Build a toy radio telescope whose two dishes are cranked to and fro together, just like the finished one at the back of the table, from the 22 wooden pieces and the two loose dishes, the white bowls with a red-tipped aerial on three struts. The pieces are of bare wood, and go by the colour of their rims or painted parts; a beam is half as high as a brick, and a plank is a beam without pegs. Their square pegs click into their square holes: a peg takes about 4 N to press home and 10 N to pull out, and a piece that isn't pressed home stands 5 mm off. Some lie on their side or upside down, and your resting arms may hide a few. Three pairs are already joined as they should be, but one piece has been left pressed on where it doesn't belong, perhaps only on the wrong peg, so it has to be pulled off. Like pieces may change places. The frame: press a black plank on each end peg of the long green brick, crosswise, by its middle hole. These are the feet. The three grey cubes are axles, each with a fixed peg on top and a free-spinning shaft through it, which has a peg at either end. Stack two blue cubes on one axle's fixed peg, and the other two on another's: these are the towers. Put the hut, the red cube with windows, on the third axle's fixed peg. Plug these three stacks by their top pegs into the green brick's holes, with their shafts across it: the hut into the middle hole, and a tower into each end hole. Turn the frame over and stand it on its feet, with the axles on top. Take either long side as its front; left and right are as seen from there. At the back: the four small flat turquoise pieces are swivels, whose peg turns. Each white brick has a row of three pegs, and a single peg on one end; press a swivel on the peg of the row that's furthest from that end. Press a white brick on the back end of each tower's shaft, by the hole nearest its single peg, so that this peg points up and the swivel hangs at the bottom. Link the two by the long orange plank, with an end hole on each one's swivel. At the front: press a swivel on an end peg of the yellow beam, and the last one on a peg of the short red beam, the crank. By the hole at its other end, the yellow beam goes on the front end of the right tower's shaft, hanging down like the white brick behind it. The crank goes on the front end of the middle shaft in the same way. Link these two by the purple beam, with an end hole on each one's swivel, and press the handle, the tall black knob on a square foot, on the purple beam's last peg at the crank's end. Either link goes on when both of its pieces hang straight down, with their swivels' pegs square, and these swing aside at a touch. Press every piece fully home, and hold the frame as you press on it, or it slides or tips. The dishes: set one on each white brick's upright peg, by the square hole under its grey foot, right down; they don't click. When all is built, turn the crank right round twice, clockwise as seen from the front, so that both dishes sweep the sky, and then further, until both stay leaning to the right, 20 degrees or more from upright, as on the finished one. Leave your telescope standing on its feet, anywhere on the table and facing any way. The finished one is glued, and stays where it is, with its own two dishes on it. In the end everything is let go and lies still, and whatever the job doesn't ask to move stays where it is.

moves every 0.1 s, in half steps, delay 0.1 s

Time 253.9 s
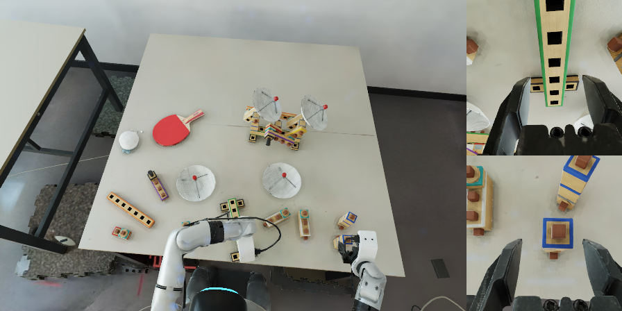C562 R602737293501571570600503496057e578702227 L511745309491596525402497478051e473685287

hold
hold
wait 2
R501516510
R503528518
R503530518
